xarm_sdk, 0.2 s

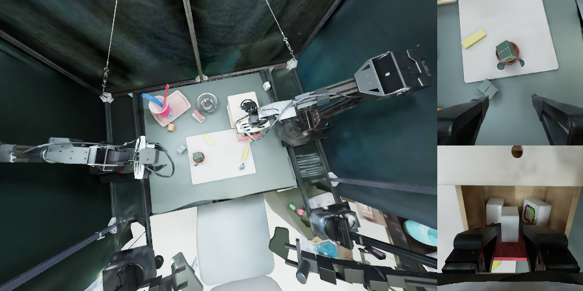R 17 -187 73, -1 2 -100, 1 -100 -2, 20. L -43 224 185, -9 -50 -86, -98 17 0, 53. Camera -122 3 715, 16 -3 -99, -20 -98 0
right.set_servo_cartesian([16.7, -187.1, 73.4, -179.1, 0.6, 0.6])
right.set_gripper_position(285)
left.set_servo_cartesian([-42.7, 224.3, 184.8, -179.8, -30.6, -100.1])
left.set_gripper_position(738)

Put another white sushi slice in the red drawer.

right.set_servo_cartesian([21.1, -188.7, 67.3, -179.9, 0.4, 0.4])
right.set_gripper_position(90)
left.set_servo_cartesian([-42.7, 224.4, 184.6, -179.7, -30.6, -100.1])
left.set_gripper_position(733)
